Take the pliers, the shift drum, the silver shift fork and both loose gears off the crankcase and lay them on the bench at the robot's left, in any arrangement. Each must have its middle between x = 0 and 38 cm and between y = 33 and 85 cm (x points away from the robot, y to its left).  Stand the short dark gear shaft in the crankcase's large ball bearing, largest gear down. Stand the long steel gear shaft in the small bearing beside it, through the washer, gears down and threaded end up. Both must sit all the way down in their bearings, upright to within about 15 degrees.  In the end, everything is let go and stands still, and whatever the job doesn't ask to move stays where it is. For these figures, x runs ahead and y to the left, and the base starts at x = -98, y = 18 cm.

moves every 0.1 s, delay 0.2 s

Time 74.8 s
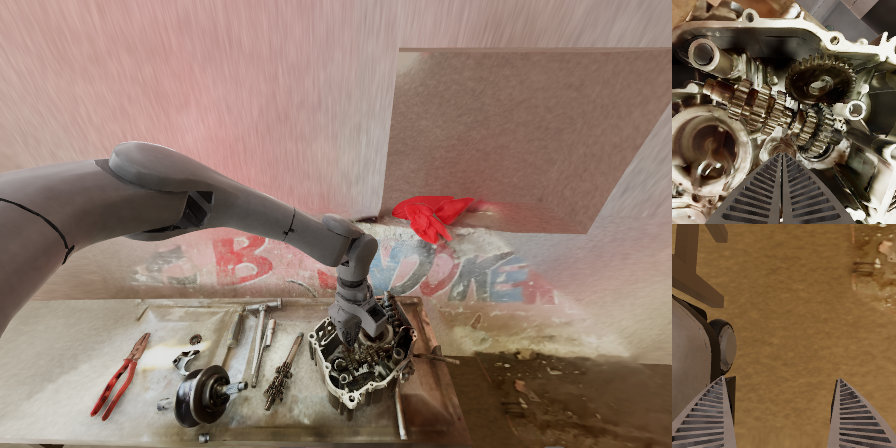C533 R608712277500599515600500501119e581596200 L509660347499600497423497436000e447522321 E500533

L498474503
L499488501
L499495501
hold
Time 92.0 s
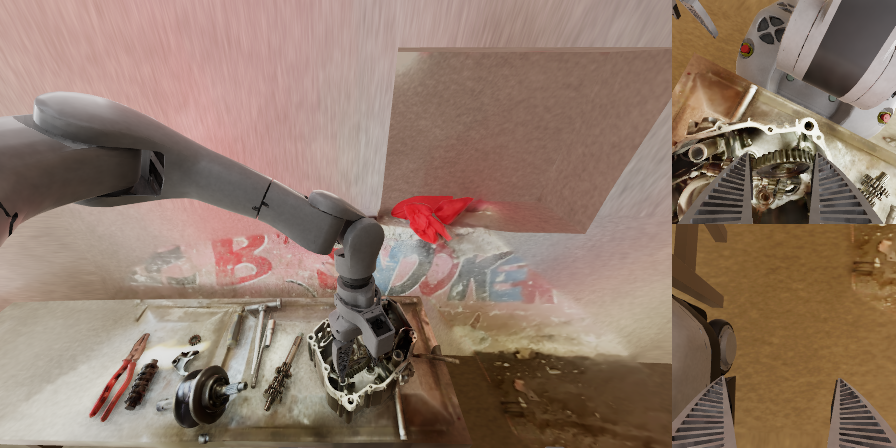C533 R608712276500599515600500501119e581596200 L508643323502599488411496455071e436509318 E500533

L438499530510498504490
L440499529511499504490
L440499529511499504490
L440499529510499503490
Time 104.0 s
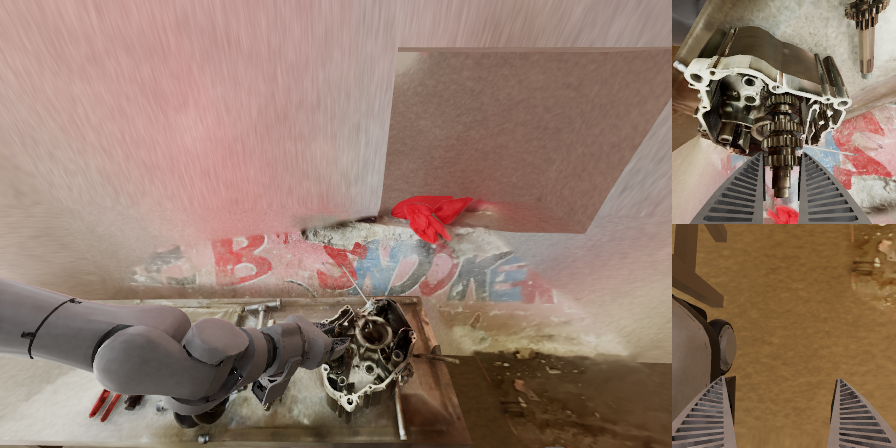C533 R608712276500599515600500501119e581596200 L501635339546568557423498564040e389528290 E500533

L502496502
L502496502
L502496502
L502496502
L502497501
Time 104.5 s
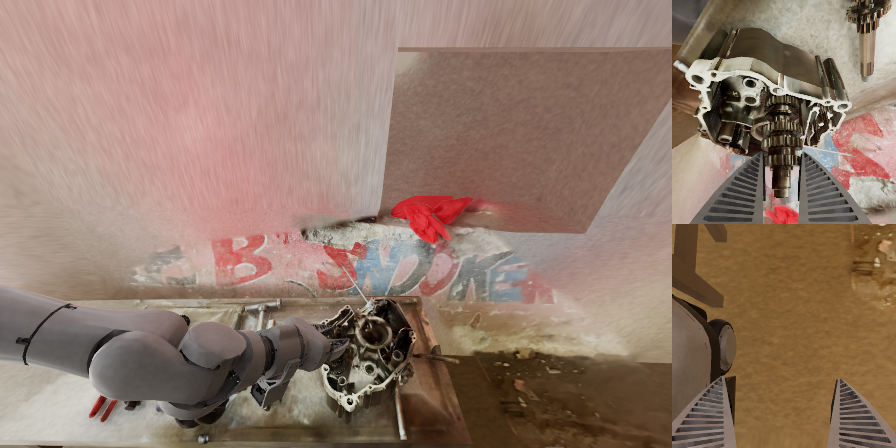C533 R608712276500599515600500501119e581596200 L500635338546568557423499564040e388528289 E500533

L501498501
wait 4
L501501501502500499490
L501502501504500497490
L498508499507499494490
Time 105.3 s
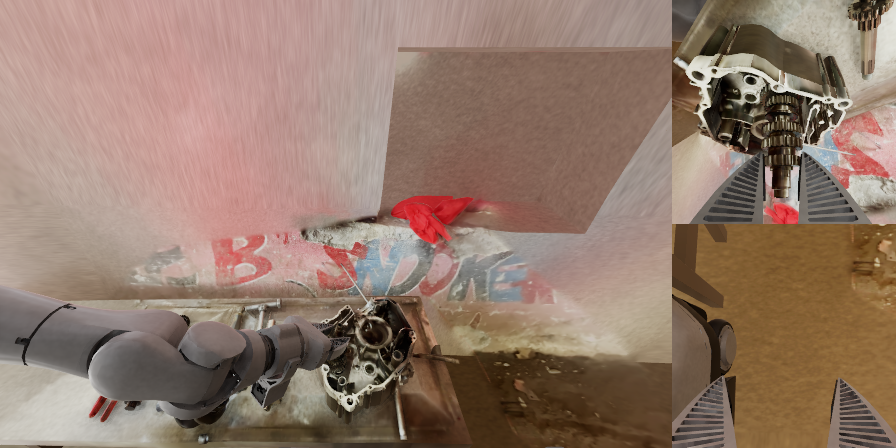C533 R608712276500599515600500501119e581596200 L501634339547567558423499564040e388529289 E500533

L497510499510499492490
L497516497506499495490
L497520495e508513510
L500516496e509506513
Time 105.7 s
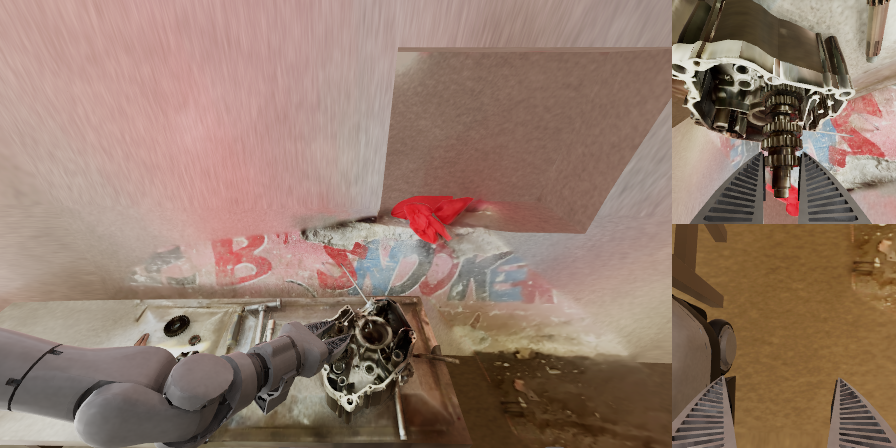C533 R608712276500599515600500501119e581596200 L501635341552555566423497563040e387536286 E500533

L501510500
L501508501
L500509499
L500505499
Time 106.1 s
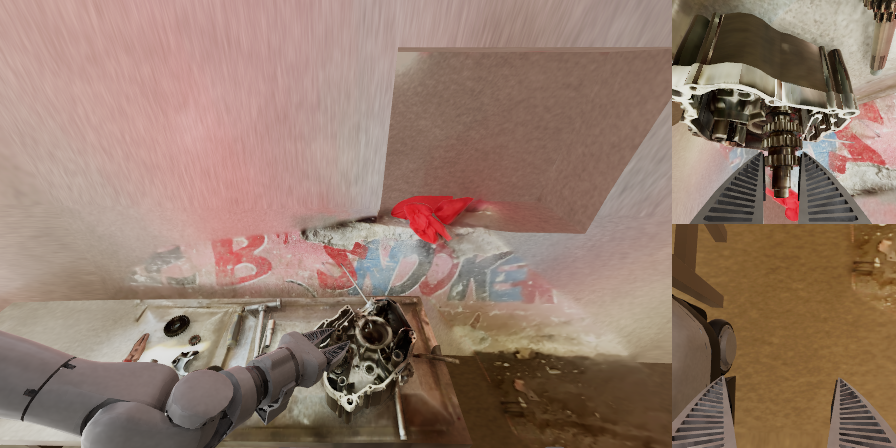C533 R608712276500599515600500501119e581596200 L501640340552554566422497563040e389540289 E500533

L499503499
hold
hold
hold
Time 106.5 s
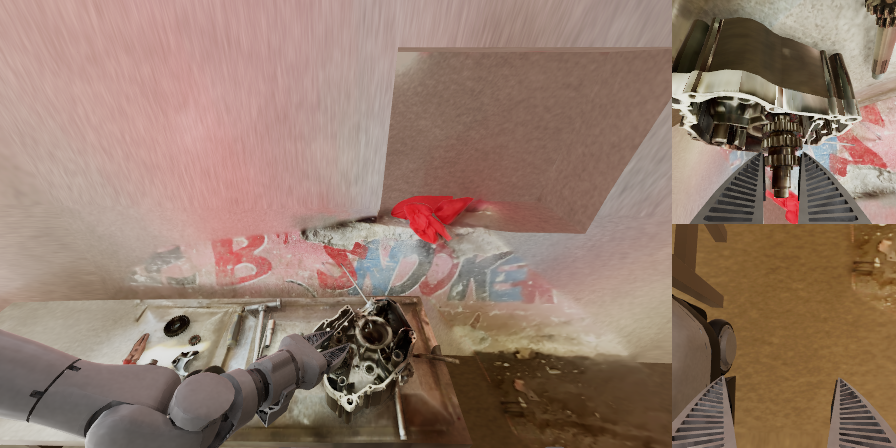C533 R608712276500599515600500501119e581596200 L501642340552554566422497563040e390541290 E500533

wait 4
L500504499
L500508499
L499511499
L500512499
L500510499
L500508499
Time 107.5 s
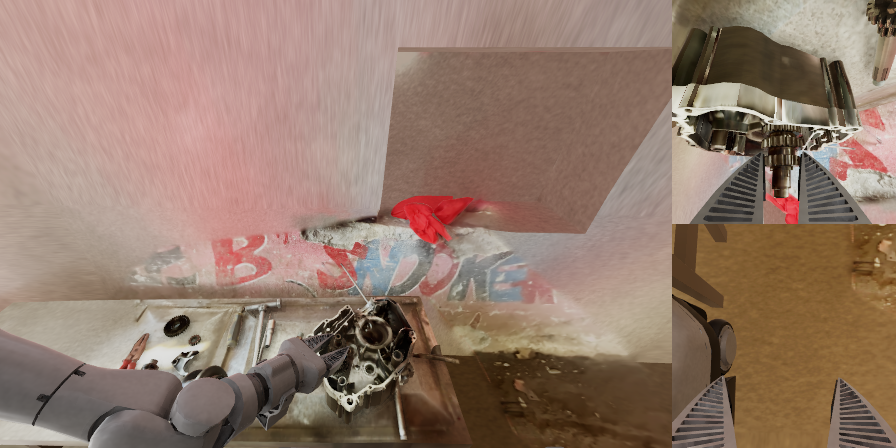C533 R608712276500599515600500501119e581596200 L501645339552554566422497563040e391543291 E500533

L500504500
hold
hold
hold
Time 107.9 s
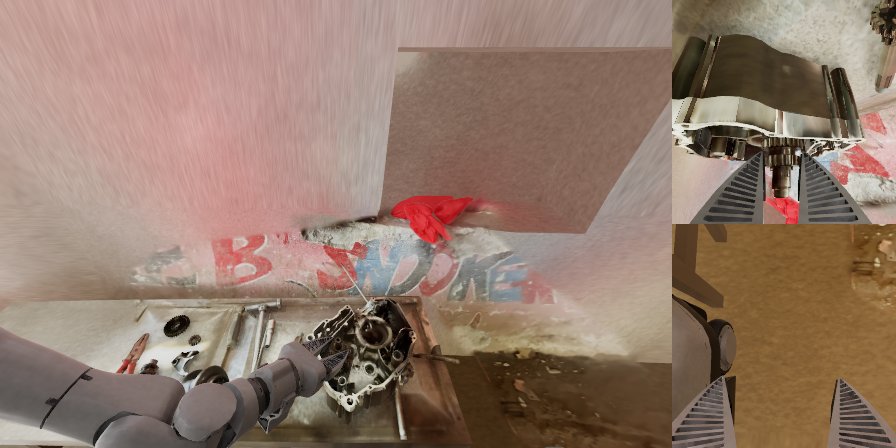C533 R608712276500599515600500501119e581596200 L501647339552554566422497563040e392544292 E500533

L500500500500500500523
L500500500500500500523
L499501500500500500516
L499502499
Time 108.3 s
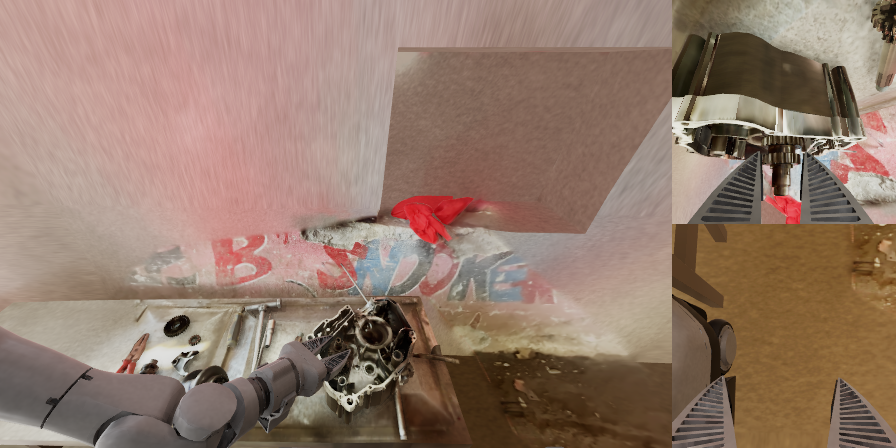C533 R608712276500599515600500501119e581596200 L501647339552554566422497563052e392544292 E500533

L499502499
L499502499
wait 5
L497497496
L494494493
L487486486
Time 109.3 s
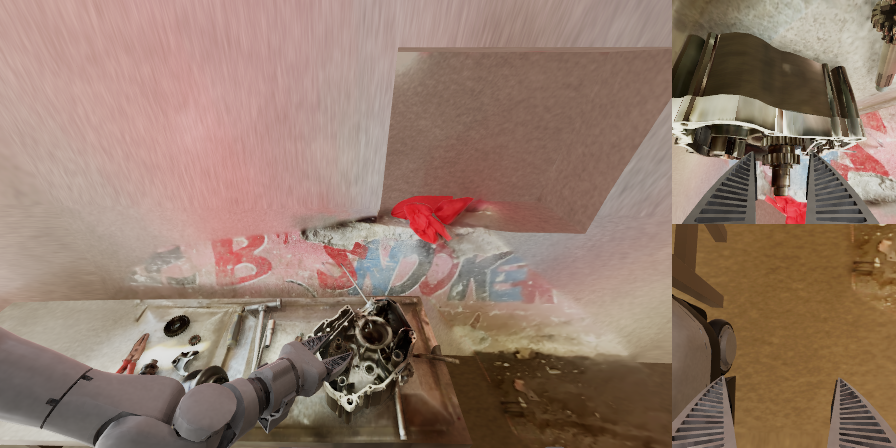C533 R608712276500599515600500501119e581596200 L501647339552554566422497563060e391544290 E500533

L480480479
L476479490496497502500
L475481505492494504500
L476483522485491508500e492462486
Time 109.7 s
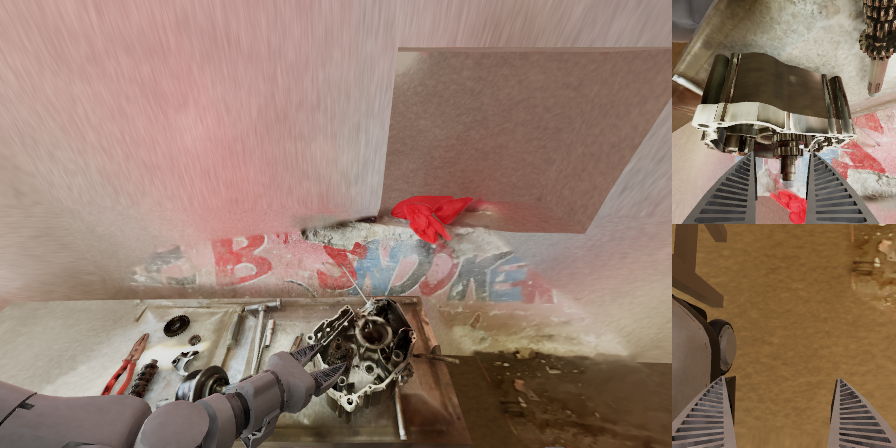C533 R608712276500599515600500501119e581596200 L495643330552556565423499564060e385540281 E500533

L475486533479489510500e509448527
L477487537476490512500e525434553
L474490539472489514500e539427561
L467498543469487516490e552428564
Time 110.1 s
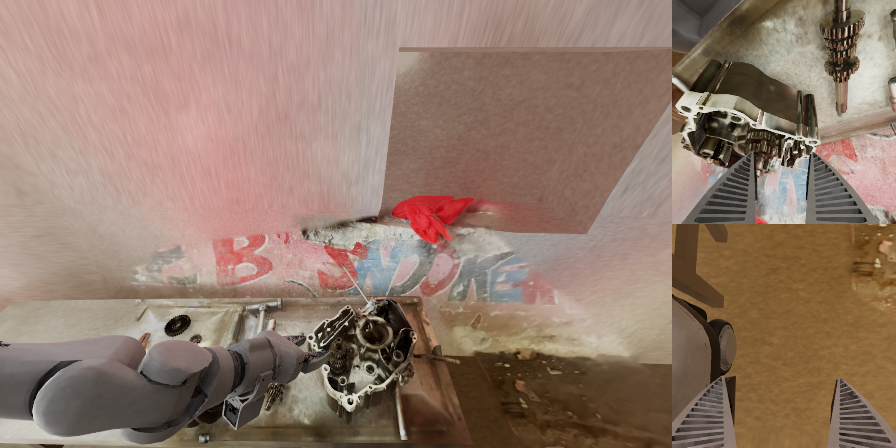C533 R608712276500599515600500501119e581596200 L486640336539573556415506553060e382527277 E500533

L464503545466486517490e565435566
L469511545466486515487e575453567
L478518543468486513493e583475566
L493527532480492508500e564501550
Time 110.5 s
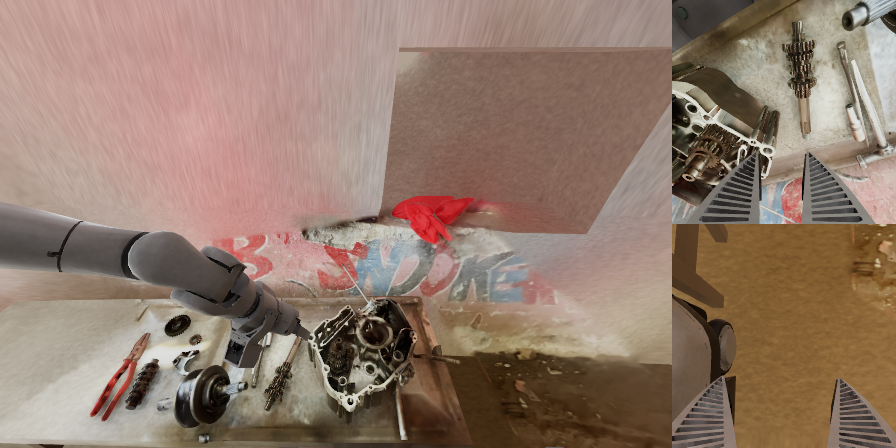C533 R608712276500599515600500501119e581596200 L472644346519593533408506538048e395511294 E500533

L504538518491498503500e540520533
L504534502497500501500
L502522497
L502509500
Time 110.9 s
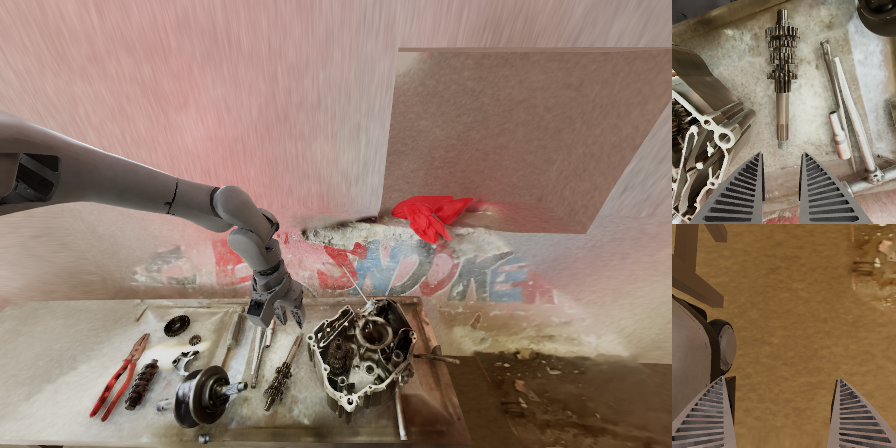C533 R609712276500599515600500501119e581596200 L468655357509599513404505528042e414509311 E500533

L501503500
hold
hold
L502505501
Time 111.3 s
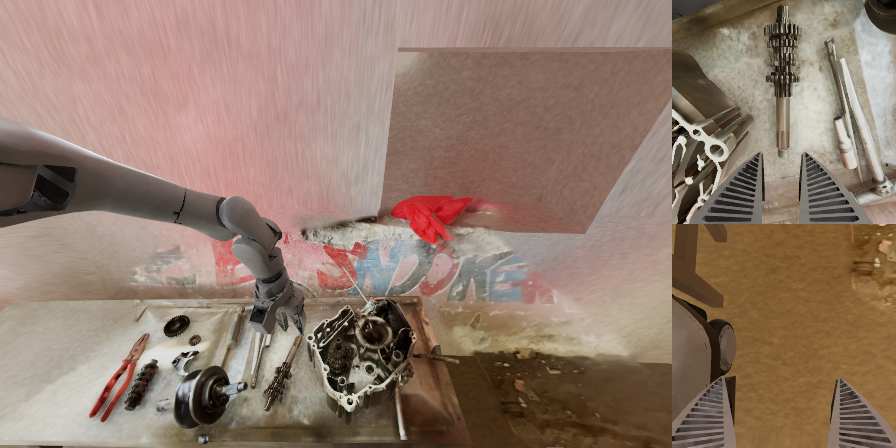C533 R608712276500599515600500501119e581596200 L469659357508599512404505527042e416512312 E500533

L502511502
L503525503
L504535504
L504534502
L504528501
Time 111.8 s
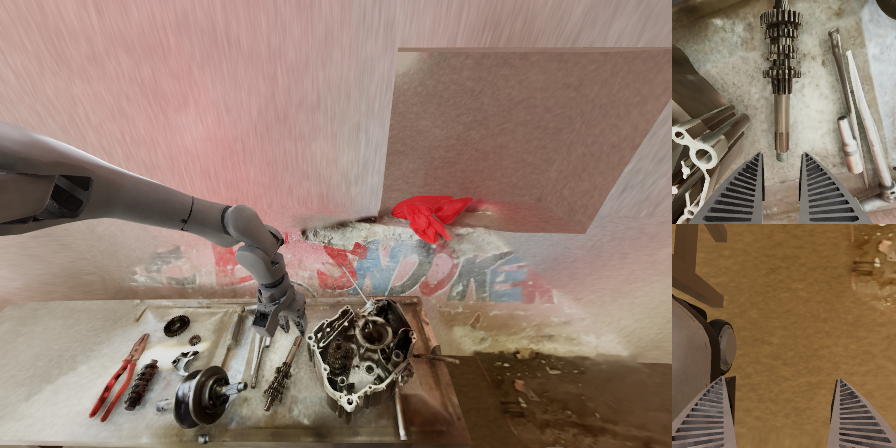C533 R608712276500599515600500501119e581596200 L469665359508599513404505527042e418516314 E500533

L503519500
L503513500
L502506501
L502502500
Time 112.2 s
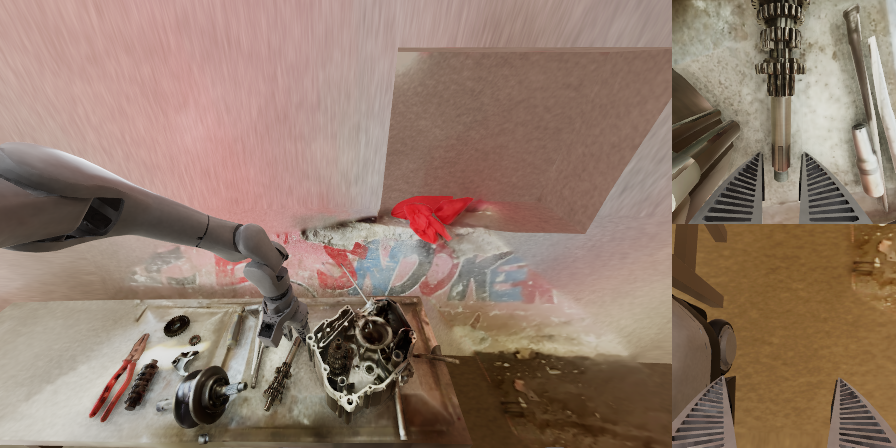C533 R608712276500599515600500501119e581596200 L470675359508599512404505527042e422523317 E500533

hold
hold
L501499500500500500467
L501499500500500500467
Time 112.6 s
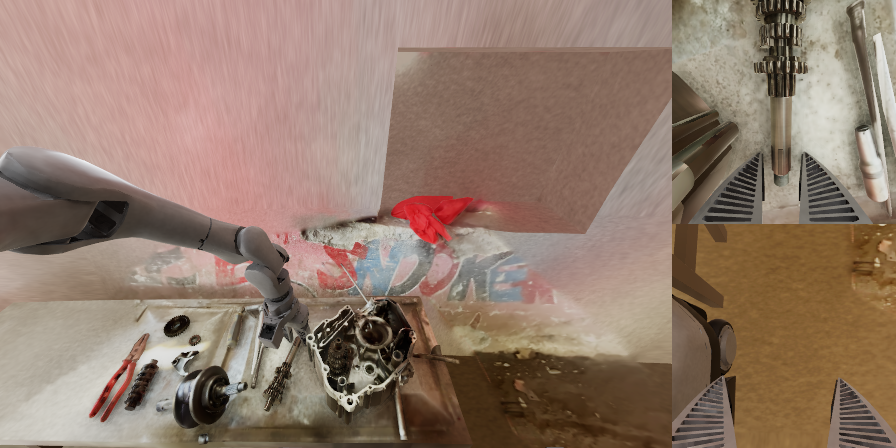C533 R608712276500599515600500501119e581596200 L470677359508599512404505527042e423524317 E500533

L501499500500500500486
L501499500500500500489
L501500500500500500489
L501500500500500500489
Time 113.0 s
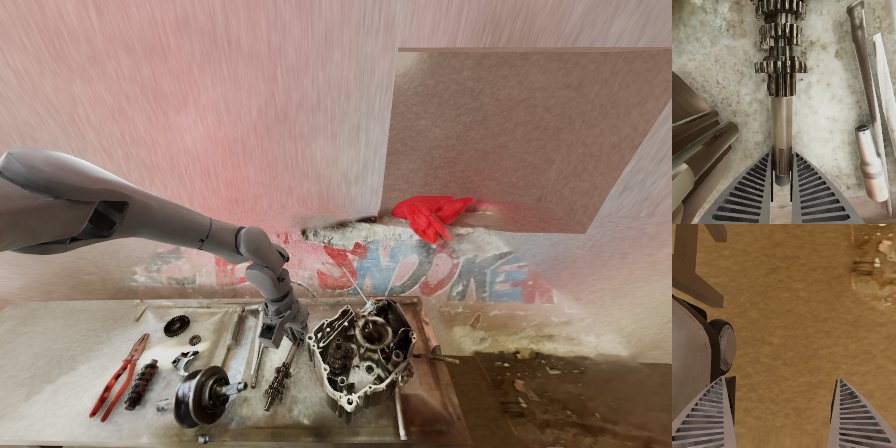C533 R608712276500599515600500501119e581596200 L470676359508599512404505527021e423523317 E500533

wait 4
L499494499
L498488498
L496478496
L494472495
L492468491
L491466489
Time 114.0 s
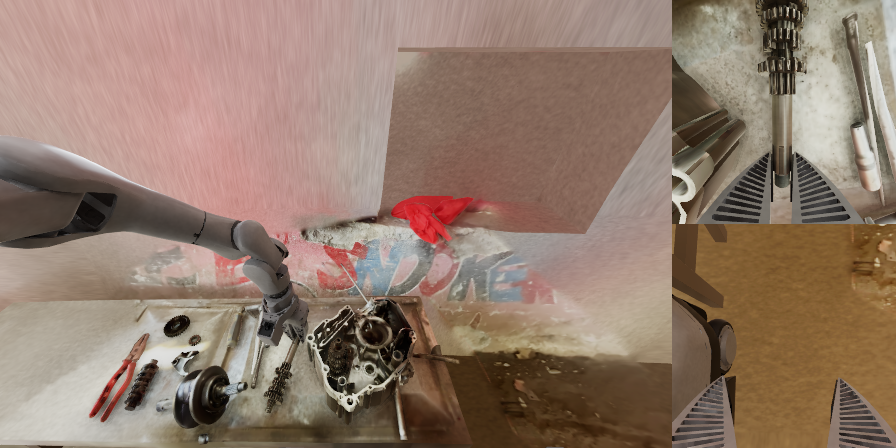C533 R608712276500599515600500501119e581596200 L470671358508599513404505527021e420520315 E500533

L490463483
L489461478
L489460472500501501490
L489460469500501502490
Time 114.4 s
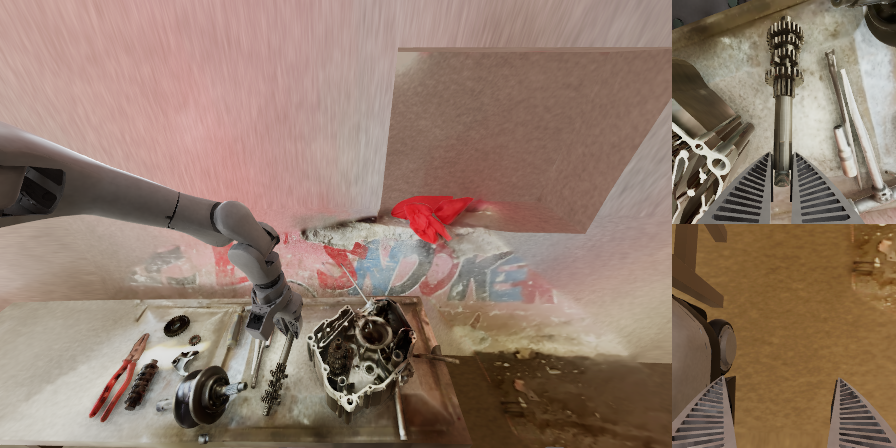C533 R608712276500599515600500501119e581596200 L467657352508599512404505527021e412511310 E500533

L489463464501500503490e470486470
L490465462501500503490e469491468
L492468460501500502490
L492468462
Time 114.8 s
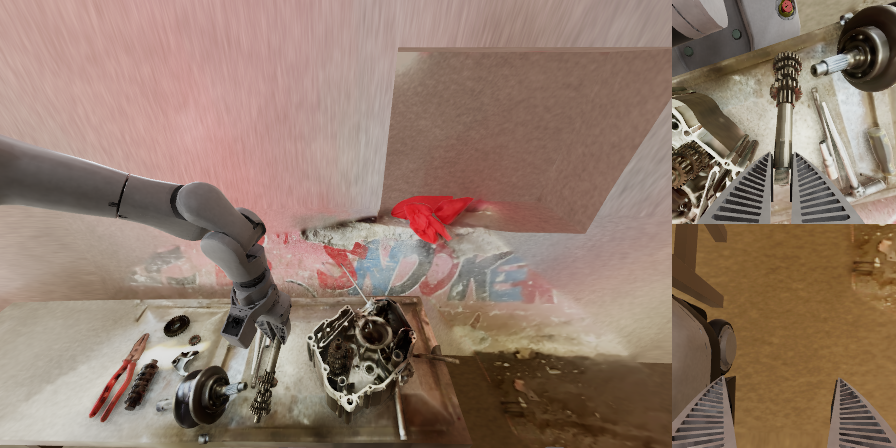C533 R608712276500599515600500501119e581596200 L463643338504599512404500528021e401503299 E500533

L495455477506497500490
L498441493510494499490
L498433498511493497490
L497431496511493497490
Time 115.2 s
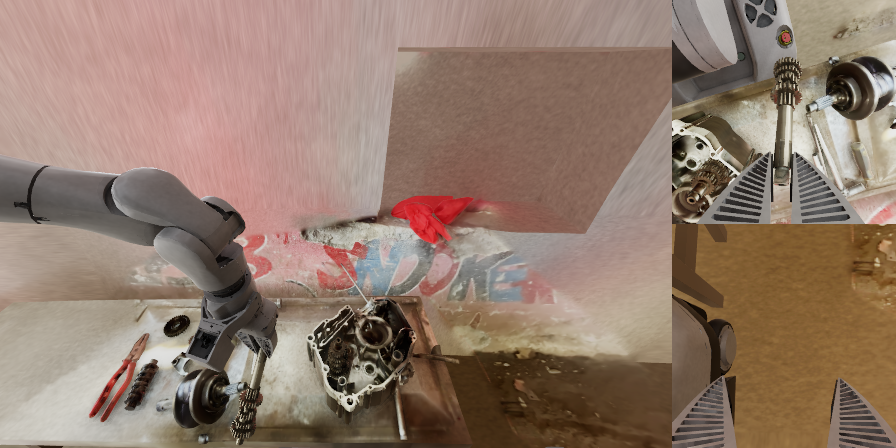C533 R608712276500599515600500501119e581596200 L460627325501599517403497526021e391500284 E500533

L505431498512494498490e488488456
L513431502513494498490e498476468
L531448519512494498490
L547467532511494499490
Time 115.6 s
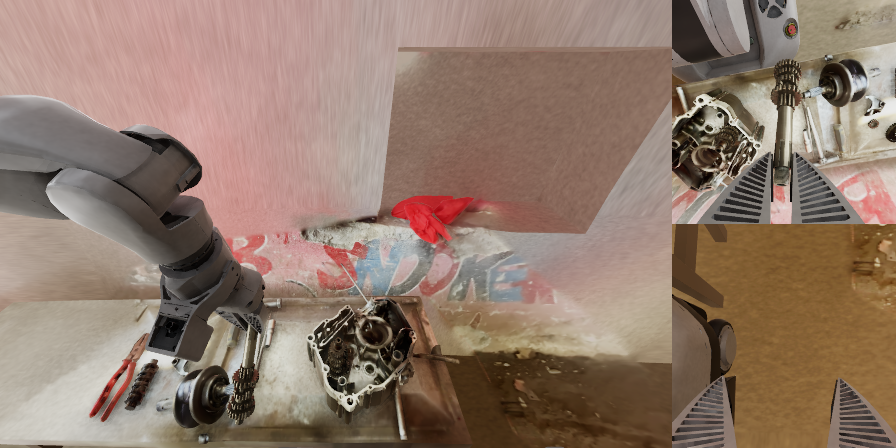C533 R608712276500599515600500501119e581596200 L461601322502595530401497516021e385495268 E500533

L553487534508496501490
L554499534506497501490e578448544
L555504534506497500490e580464540
L555501536507497501490
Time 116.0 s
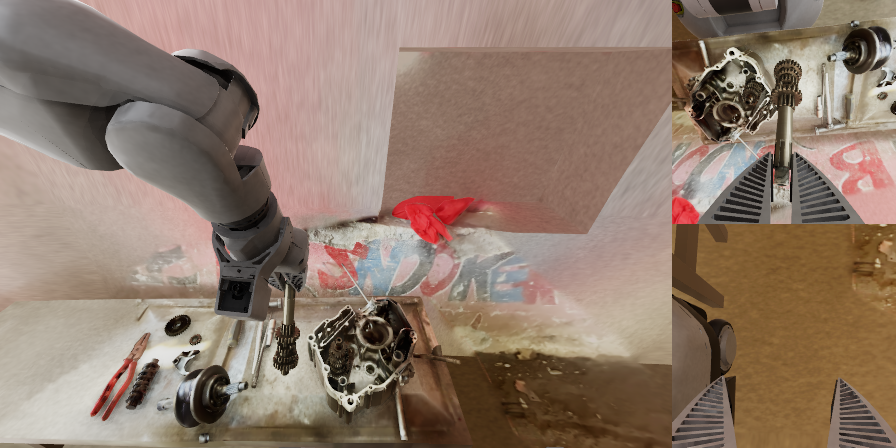C533 R608712276500599515600500501119e581596200 L480588333502590543400499507021e403474276 E500533

L548501530505497501490
L541503525504497500490
L527503517503498500490
L517501511e527494500
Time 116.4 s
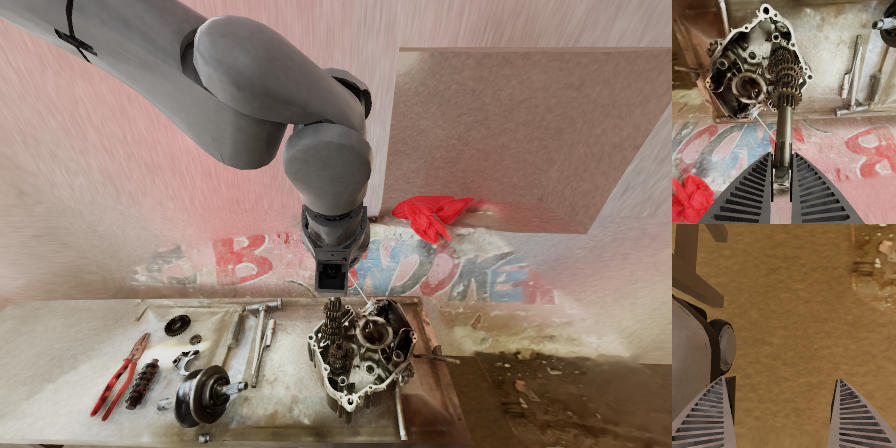C533 R608712276500599515600500501119e581596200 L501588346500587550400498503021e429465288 E500533

L508500506e516493495
L504496505
L501498503
L500498502
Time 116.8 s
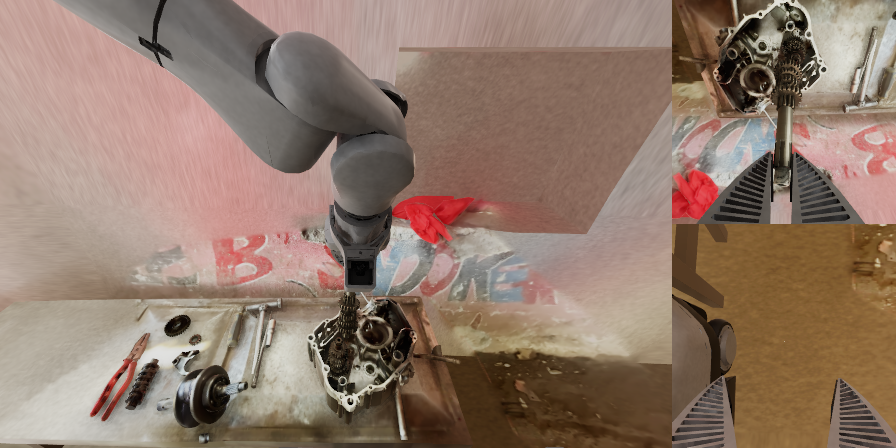C533 R608712276500599515600500501119e581596200 L507589350499586551400498501021e439464291 E500533

L500498502
L500498502
L500499502
hold
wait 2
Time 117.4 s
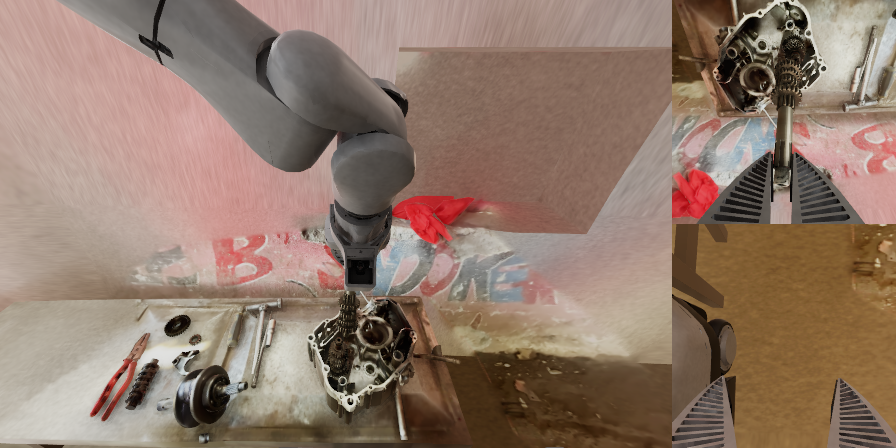C533 R608712276500599515600500501119e581596200 L507589350499586552400498501021e439464290 E500533

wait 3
L501500500502501499490
L501499500504503498490
L501499499509506497490
L501498499514509496490e499494491
L501498497515511495490
L502498497516512494490
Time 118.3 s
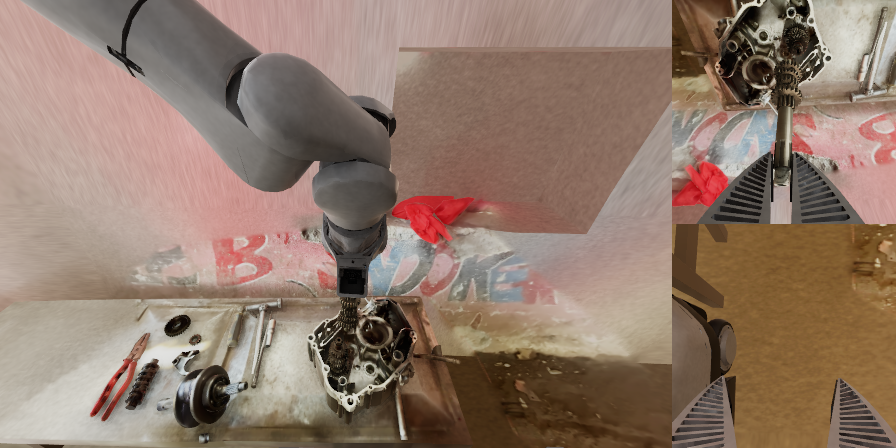C533 R608712276500599515600500501119e581596200 L508589351505580559400501508021e439464289 E500533

L503508497511508496490
L503517495505504498490
L503534496
L501547496
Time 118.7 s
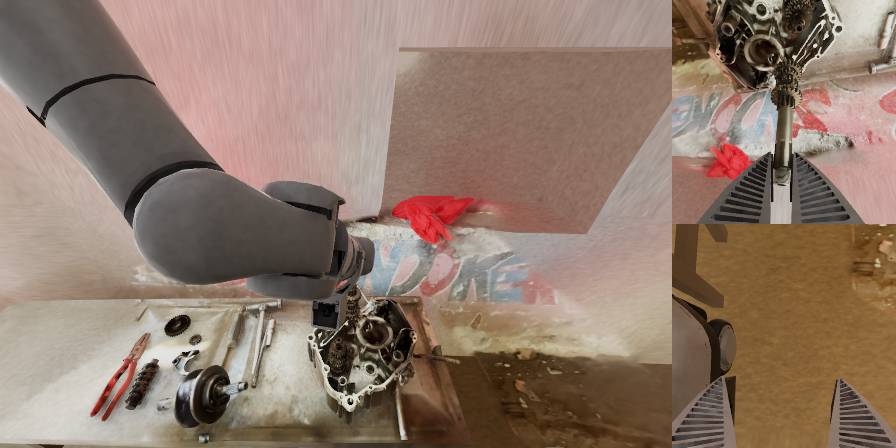C533 R608712276500599515600500501119e581596200 L508590352518568571402504521021e445465291 E500533

L502554496
L503555495
L503547495
L503539494
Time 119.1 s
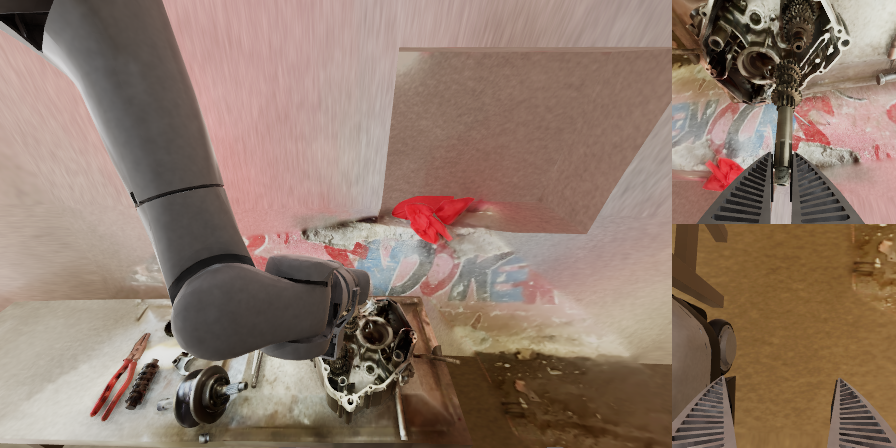C533 R608712276500599515600500501119e581596200 L508608352519567572402504522021e461477302 E500533

L502526495
L499517494e504523511
L500507496e497513508
L498503498
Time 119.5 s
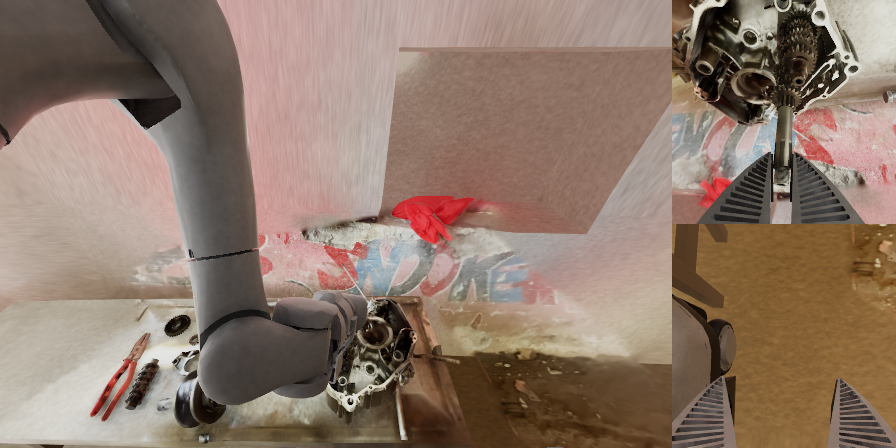C533 R608712276500599515600500501119e581596200 L508621351519567572403504523021e471491308 E500533

hold
hold
hold
L500501499
L499503498
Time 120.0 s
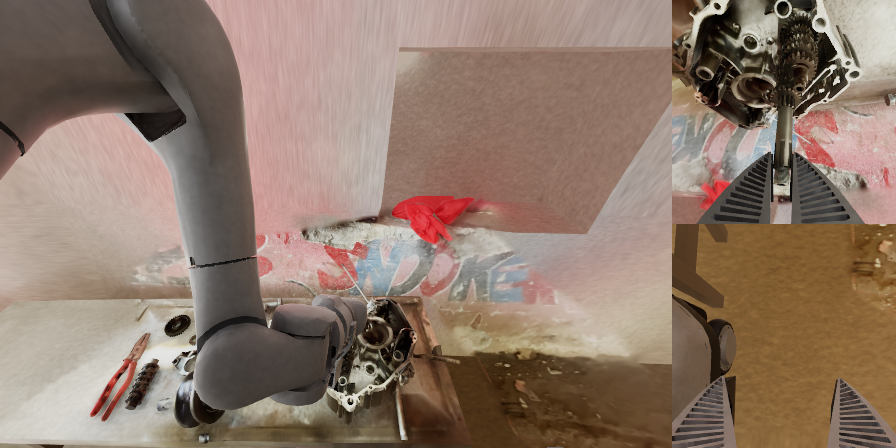C533 R608712276500599515600500501119e581596200 L508623350519567572403504523021e471494310 E500533

L499505498
L500506499e495511507
L501506500e492512508
L498508499
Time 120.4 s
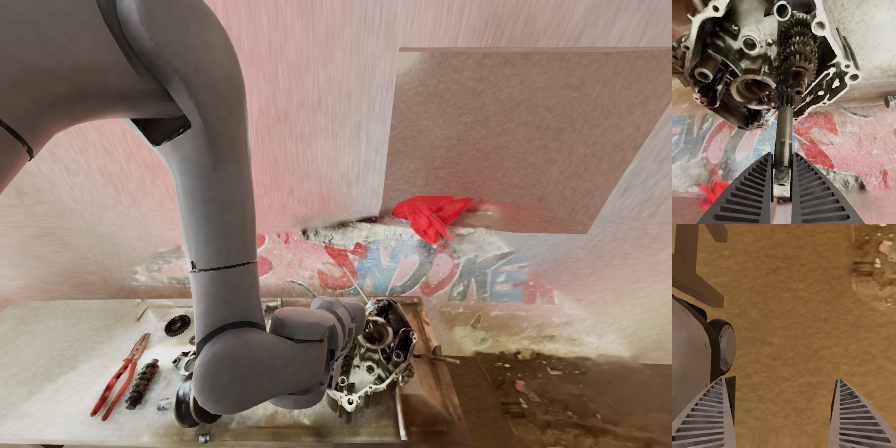C533 R608712276500599515600500501119e581596200 L507624350520567572403504522021e471495310 E500533

L498507498
L498505497
L498504497
L498505496
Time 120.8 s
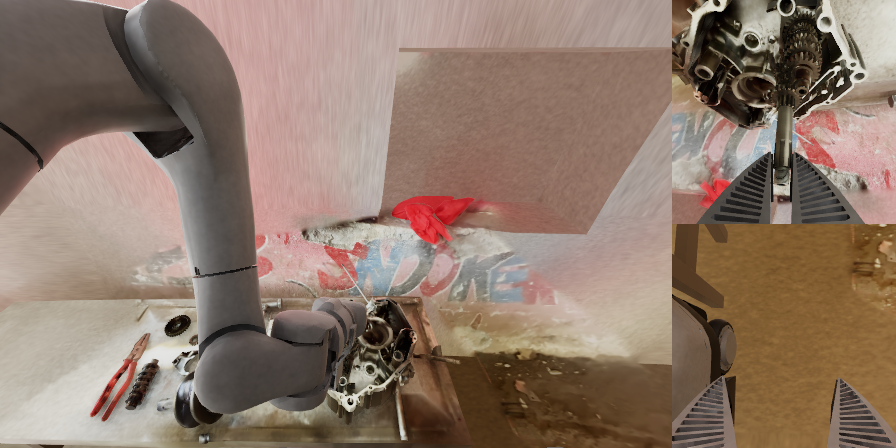C533 R608712277500599515600500501119e581596200 L508624351520566572403505522021e470498312 E500533

L498505496
L498504496
L498504496
L498505496
L498505496
L498504496
L498504496
L498505496
L498505496
L498500498
L499496499
L499493500
L501490502500502500490
L501493501499506500490e474490502
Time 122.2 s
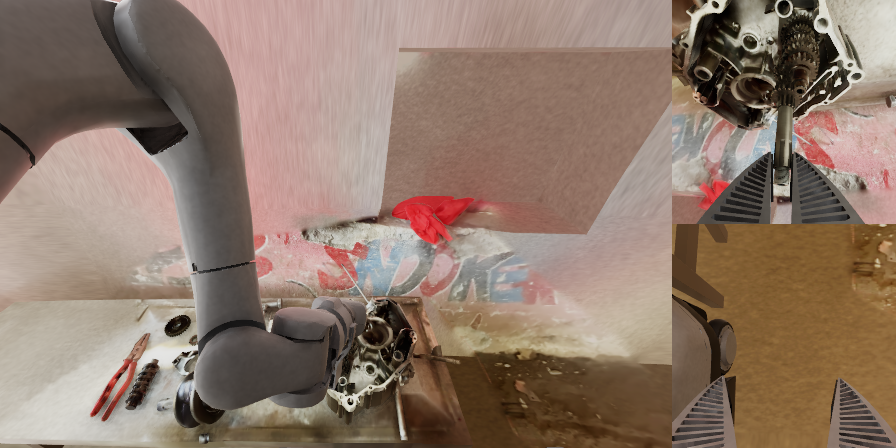C533 R608712277500599515600500501119e581596200 L508624351519567572403505522021e468496312 E500533

L500496500499509501490e468489502
L498498500499513501490
L500497499499517500490
L501496500499518500490
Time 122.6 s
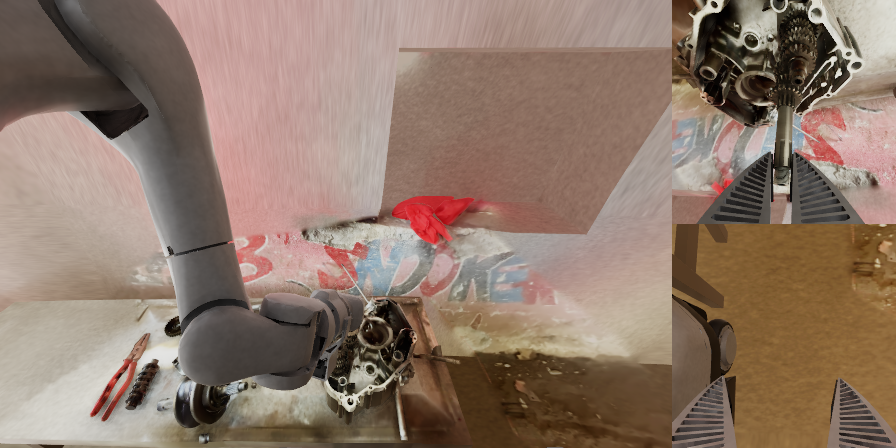C533 R608712277500599515600500501119e581596200 L508622351526568569405504532021e459492312 E500533

L502495501500518500490
L500495502501518500490
L500496502501519500490e476488491
L501496502501519500490e474490492
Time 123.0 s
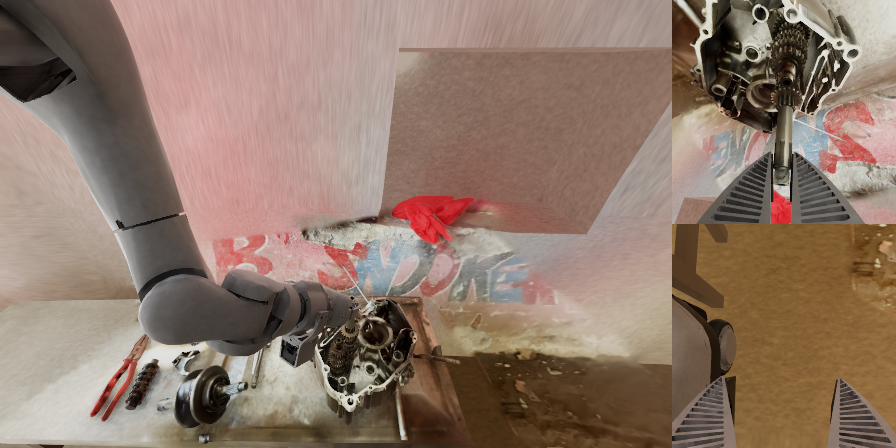C533 R608712277500599515600500501119e581596200 L509621350543569559417505556021e449485309 E500533

L500496503500518500490
L499497503500517500490
L499497503501518500490e460502493
L498498504500514500490
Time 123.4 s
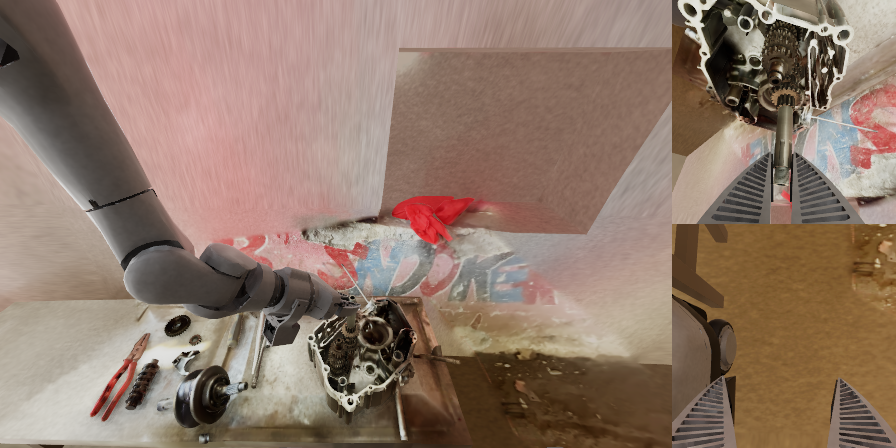C533 R608712277500599515600500501119e581596200 L510621350558568544436505577021e440481306 E500533

L499498504500512500490
L500498501500509500490e480505497
L499500501500505500490e475507496
hold
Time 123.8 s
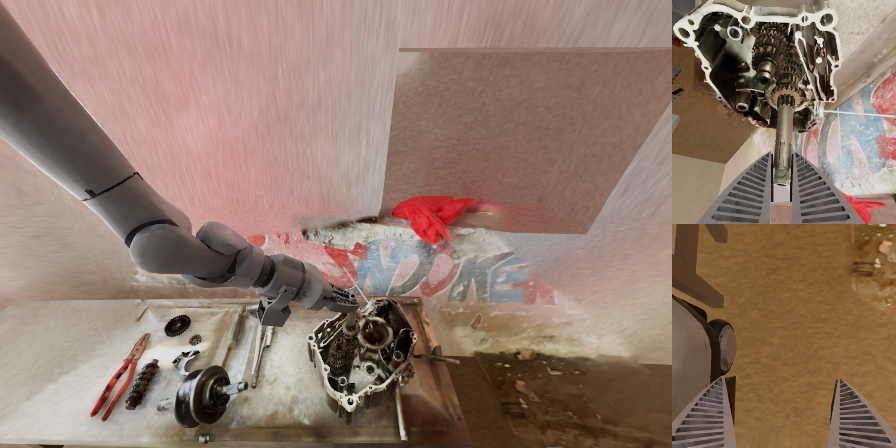C533 R608712277500599515600500501119e581596200 L510620350566568531454504588021e431482305 E500533

hold
L501500498
L501500498
hold
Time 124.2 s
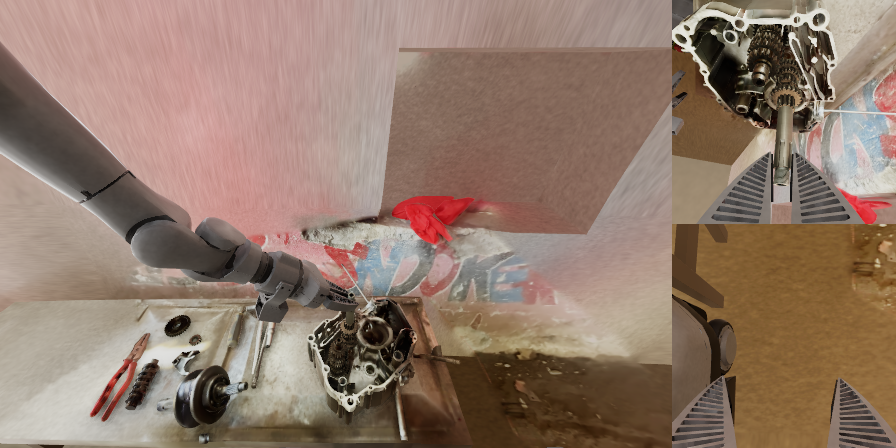C533 R608712277500599515600500501119e581596200 L509620351567568530456505590021e425484304 E500533

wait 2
L500504499
L499508498
L499508499e482513501
L500507502e477515499
L498505503
L497503502
